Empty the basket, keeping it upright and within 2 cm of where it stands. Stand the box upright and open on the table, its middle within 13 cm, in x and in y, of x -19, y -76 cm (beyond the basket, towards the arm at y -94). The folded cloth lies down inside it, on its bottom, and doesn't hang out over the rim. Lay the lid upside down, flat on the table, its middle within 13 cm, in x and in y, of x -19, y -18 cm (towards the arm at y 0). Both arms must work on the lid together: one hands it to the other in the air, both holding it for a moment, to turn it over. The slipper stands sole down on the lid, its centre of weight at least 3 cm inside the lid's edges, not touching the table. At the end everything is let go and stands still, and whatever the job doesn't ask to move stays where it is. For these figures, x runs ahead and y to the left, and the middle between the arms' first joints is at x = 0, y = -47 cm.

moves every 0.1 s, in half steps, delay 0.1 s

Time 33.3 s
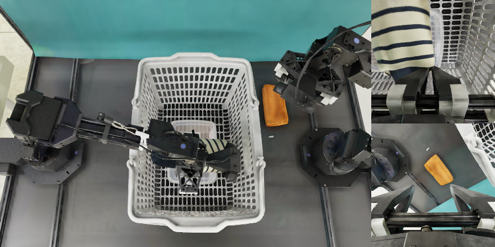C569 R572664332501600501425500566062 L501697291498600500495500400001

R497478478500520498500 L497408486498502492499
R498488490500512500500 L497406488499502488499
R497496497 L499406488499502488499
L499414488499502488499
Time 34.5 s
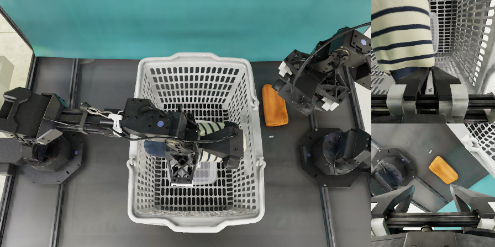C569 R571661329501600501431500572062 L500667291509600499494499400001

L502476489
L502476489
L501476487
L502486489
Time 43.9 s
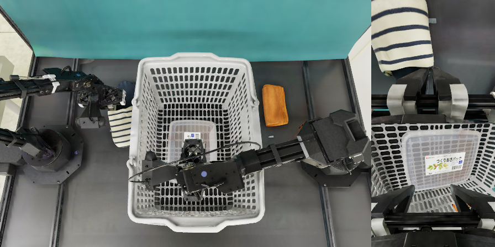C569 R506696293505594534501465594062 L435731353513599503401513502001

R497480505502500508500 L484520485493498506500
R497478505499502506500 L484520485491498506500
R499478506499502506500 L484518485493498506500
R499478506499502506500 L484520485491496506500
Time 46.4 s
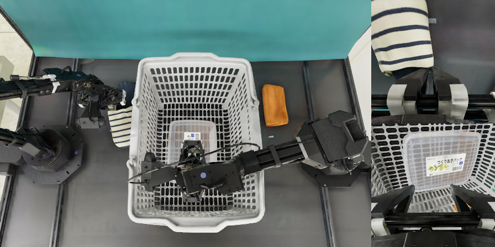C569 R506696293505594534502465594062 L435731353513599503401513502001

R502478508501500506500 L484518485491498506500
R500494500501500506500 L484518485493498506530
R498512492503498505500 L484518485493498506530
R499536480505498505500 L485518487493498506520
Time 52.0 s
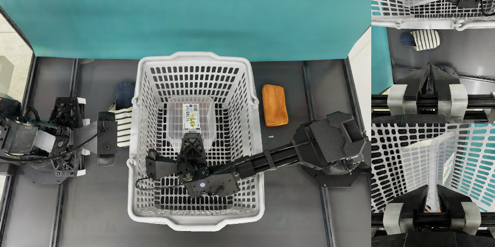C569 R505701313502570571499429570011 L448652301519593532499532405000

R503488505 L508508498
R501486506 L506508499
R501484506 L506508499
R501486506 L508508498
R501486506 L508508498
R503486505 L508508498
R501486506 L506508499
R501486506 L506508499
R501486506 L508508498
R503486505 L508508498
R503486505 L506508499
R501486506 L508508498
R503488505 L506508499
R503488505 L506508499
R501486506 L508508498
R501486506 L508508498
R501486506 L506508499
R501486506 L506508499
R501486506 L508510498
R501486506 L506508499
R501486506 L506508499
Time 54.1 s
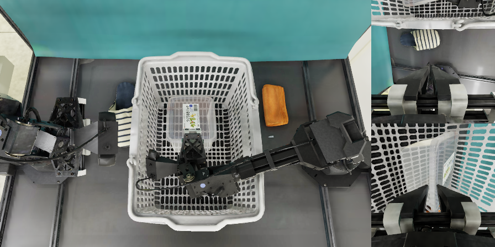C569 R506702313502570571499429570011 L448652301519593532500532405000

R501486504 L506508499
R501490504 L506508499
R499492504 L506508499
R499492504 L508508498
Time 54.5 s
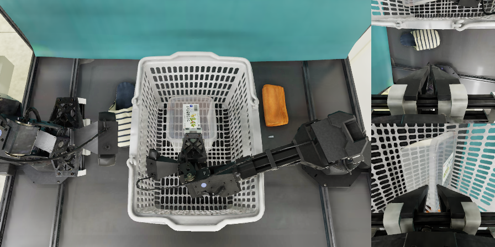C569 R506701313502570571500429570011 L448652301519593532500532405000

R499474502496500501490 L508508498
R500454502492500502490 L506508499
R498432500484500502490 L506508499
R497418505478502503490 L506508499
R497426511468502504490 L506508499
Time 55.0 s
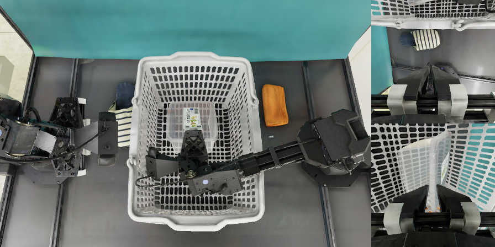C569 R506695312502574567498433574010 L448652301519593532500532405000

R498438515462502503490 L506508499
R496446516458502504491 L508508498
R496450516456502505491 L508508498
R497454513456502505491 L506508499
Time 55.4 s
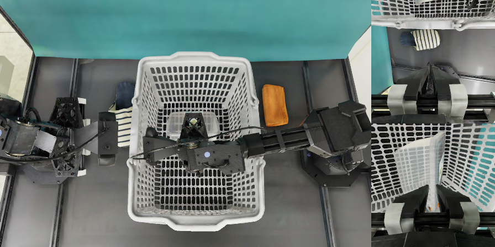C569 R506687313503587548499452588009 L448652301519593532500532405000

R497454511456502505491 L506508499
R496462507456500505491 L506508499
R497472503456500505491 L506508499
R496482499456500505491 L506508499
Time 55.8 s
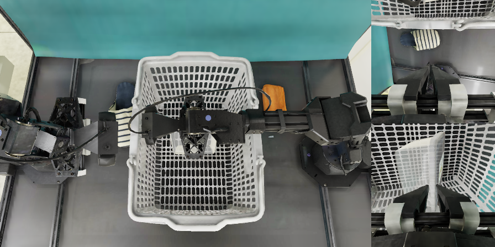C569 R506682315504597524501476597009 L448652301519593532500532405000

R496486499453498503491 L508508498
R495488497453498503491 L522512499509498502500
R496490499454498505491 L536514497515500501500
R493494498455498503491 L559520496526502498500
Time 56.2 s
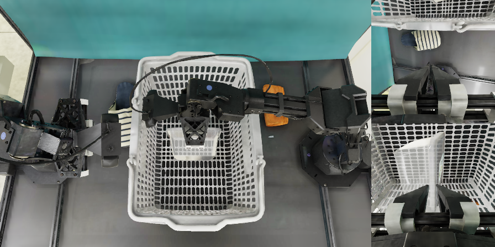C569 R507681314503600497502502600009 L450653301518592534500535406000

R495498497455498503491 L576522492532504496500
R493500498469498501491 L558518492524502496500
R493504498470498503491 L558518494526502496500
R495512495467496502491 L569518495532502494500
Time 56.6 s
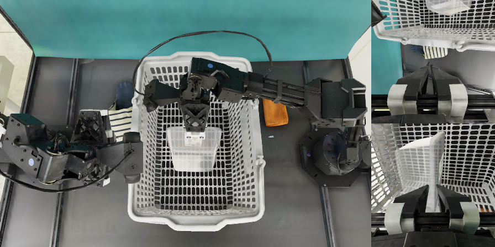C569 R507680314502597476503524597009 L460656300521586547499549413000

R495512497469498501491 L565518494528502495500
R496516499469498499491 L566520494528502495500
R496518499467498500491 L571524497530502495500
R495518497469498501491 L569526497528502495500
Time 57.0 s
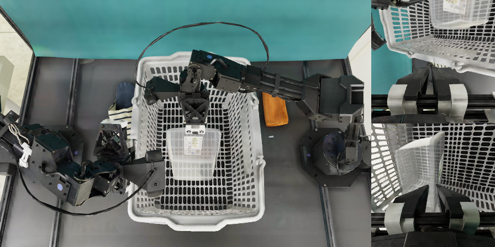C569 R506682313502591459502541591009 L472660299524575562499564423000

R496518499474498502491 L566534502521500495500
R496520499476498502491 L565542507517500496500
R495518497480498501491 L551536508512500497500
R496524499486498501491 L549540517508498498500
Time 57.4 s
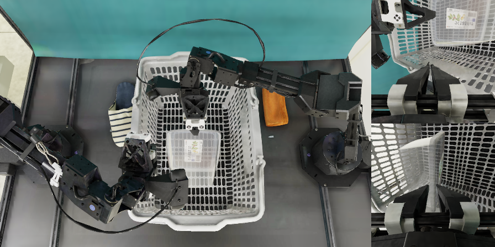C569 R506684313501586448503552586009 L483667298526567569498572431000

R496532499490496502491 L553546522508496498500
R495530497492496502491 L545540522506496499500
R496518499494498501491 L545542522506498499500
R496508499494498501491 L550546521507498496500
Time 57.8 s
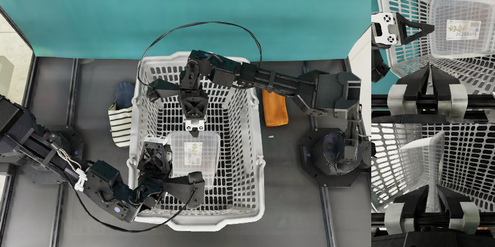C569 R506688313502585447502553585009 L490674300526565571498574433000

R494506499494498501491 L538536520505498497500
R496506499494498501491 L525530517
R496504499494498501491 L517530512
R496502499494498501491 L510538508
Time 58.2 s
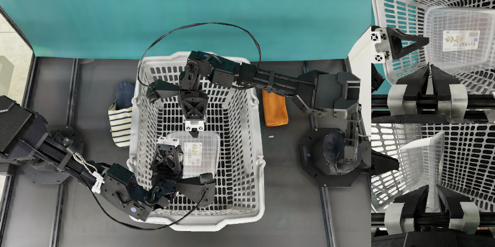C569 R506688313502585447503553585009 L496680301527564572499575434000

R496502499494498501491 L504540509
R496502499495498503491 L498542509
R494502499495498503491 L496542507
R493498498493498504491 L493546504
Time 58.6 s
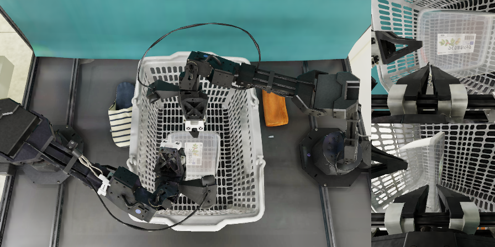C569 R507689313503585447503553585009 L497685301528563572501575434000

R493498498493498504491 L490556502501498506500
R493498498493498504491 L489554490502498508500
R493498498493498504491 L491552480500498510500
R495496497495498503491 L491552471498498511500
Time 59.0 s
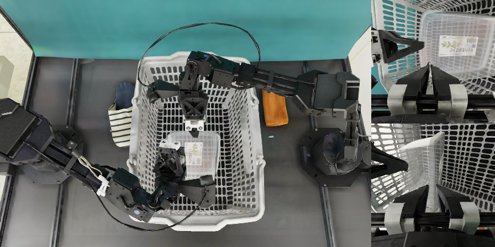C569 R507689314503585447503553585009 L497685301530560574504577436000

R495496497495498503491 L491550463498498511500
R495498495493498504491 L491552457497500511500
R493498498495498503491 L490552451497502511500
R496496499495498503491 L490552449495504512500
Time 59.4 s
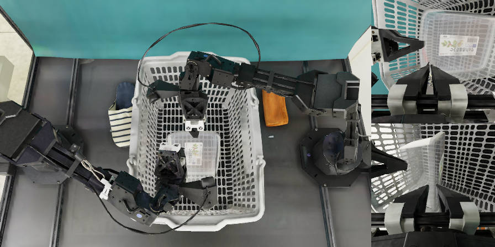C569 R507689313503584446503553584009 L497685300527559576506578437000

R496498499495498503491 L491552447495504512500
R494498499495498503491 L490552451495504512500
R494498499495500503491 L491550465497500511500
R494498499495500503491 L491548482497498511500
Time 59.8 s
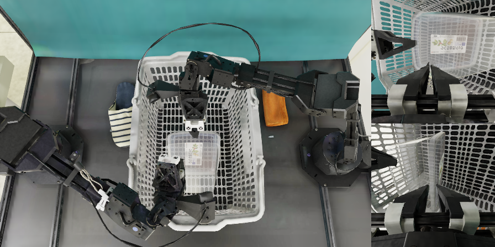C569 R507689313503584446503554584009 L497686293529561574502577436000

R494498499495498503491 L493530489498498507500
R496498499 L494530491497498505500
R496498499 L492530492497498505500
R496500499 L493530489498498507500
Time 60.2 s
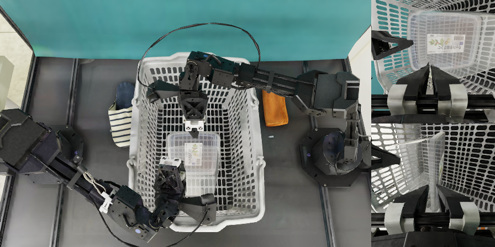C569 R506689313503584446502554584009 L497687292528561574502577436000

R496500499 L493530489498500507500
R496500499 L493530489498500507500
R496500499 L491530490498500507500
R496500499 L491530490498500507500
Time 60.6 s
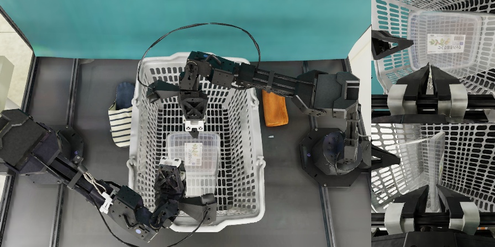C569 R506689313502584446502554584009 L497687292528561574502577436000

R496500501 L491532490498500507500
R497500503 L492532492498500507500
R497500503 L492532492498500507500
L492532492498500507500
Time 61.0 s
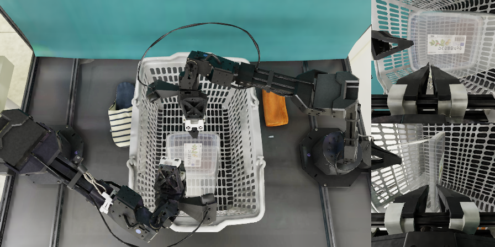C569 R506689313502583444502556583009 L497687292528561574502577436000

L493532489498500507500
L492532492498500507500
L491532490498500507500
L492532492498500507500
L492532492498500507500
L492532492498500507500
